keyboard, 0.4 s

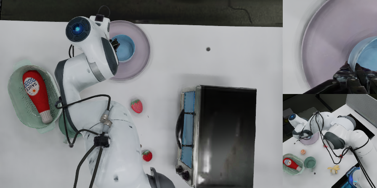R -98 991 212, 12 99 7, 81 -14 57, 4. Camera 1061, 3 100 5, 100 -3 0

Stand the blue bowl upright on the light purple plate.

> f16 x4
